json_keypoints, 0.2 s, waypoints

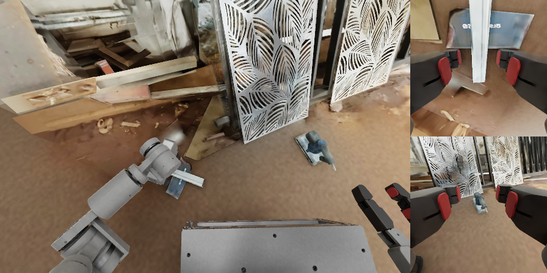R 278 -434 318, 93 2 -38, 2 -100 0, 106. L 410 365 22, 1 4 -100, -91 41 1, 106. Camera 261 199 941, 35 -2 -94, -2 -100 2
{"right": {"points": [167.2, -436.2, 363.3, 277.2, -371.0, 318.2, 279.8, -496.9, 318.3]}, "left": {"points": [408.9, 360.1, 142.2, 352.1, 391.0, 23.1, 467.1, 339.7, 21.5]}}

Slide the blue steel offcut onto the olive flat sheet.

{"right": {"points": [167.2, -436.2, 363.3, 277.2, -371.1, 318.2, 279.7, -497.0, 318.3]}, "left": {"points": [409.2, 359.8, 140.2, 352.8, 391.8, 21.2, 467.8, 340.5, 19.5]}}
